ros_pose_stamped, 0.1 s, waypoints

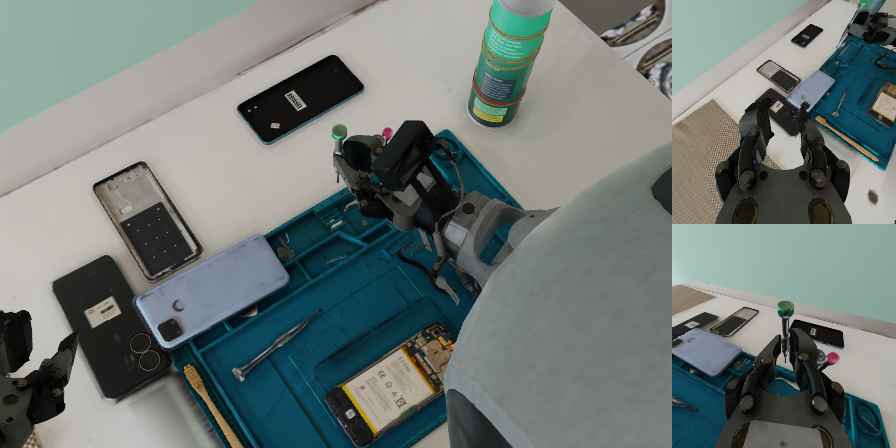R 433 -60 108, 94 33 -3, 33 -94 7, 11. L 399 302 159, 57 -70 -42, -77 -63 1, 34. Camera 29 236 858, 39 -28 -88, -58 -82 0
right_pose: {position: {x: 0.4333, y: -0.0599, z: 0.1080}, orientation: {x: -0.702, y: -0.146, z: -0.690, w: 0.093}}
right_gripper: {position: 0.0109}
left_pose: {position: {x: 0.3987, y: 0.3019, z: 0.1585}, orientation: {x: 0.763, y: -0.358, z: 0.485, w: 0.233}}
left_gripper: {position: 0.0336}

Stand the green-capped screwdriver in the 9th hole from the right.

right_pose: {position: {x: 0.4289, y: -0.0608, z: 0.1008}, orientation: {x: -0.705, y: -0.147, z: -0.688, w: 0.093}}
right_gripper: {position: 0.0069}
left_pose: {position: {x: 0.3987, y: 0.3022, z: 0.1586}, orientation: {x: 0.758, y: -0.362, z: 0.487, w: 0.239}}
left_gripper: {position: 0.0341}
